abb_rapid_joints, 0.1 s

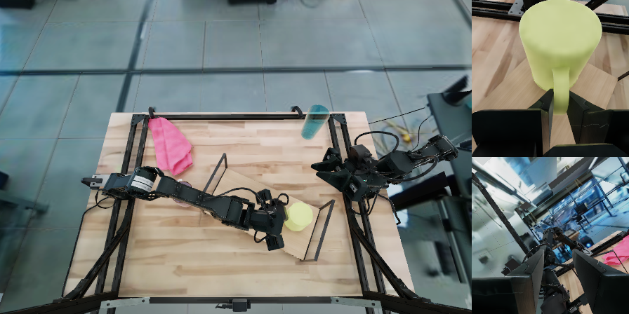R joints 24 25 21 16 25 29, -32 -208 347, 4 97 22, 83 9 -55, 33. L joints -17 136 112 -26 -18 -20, -123 -137 121, 13 -70 -71, -98 -19 0, 12. Camera -262 10 937, 42 0 -91, 0 -100 -1
T_ROB_R: MoveAbsJ [24.2,24.7,20.8,16.1,24.7,29.4], vmax, fine, tool0;
T_ROB_R: g_MoveTo 32.9;
T_ROB_L: MoveAbsJ [-17.4,135.8,112.4,-26.3,-18.0,-20.3], vmax, fine, tool0;
T_ROB_L: g_MoveTo 12.2;

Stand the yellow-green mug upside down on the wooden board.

T_ROB_R: g_MoveTo 33.9;
T_ROB_L: MoveAbsJ [-17.5,136.1,111.9,-25.5,-18.0,-20.3], vmax, fine, tool0;
T_ROB_L: g_MoveTo 0.0;
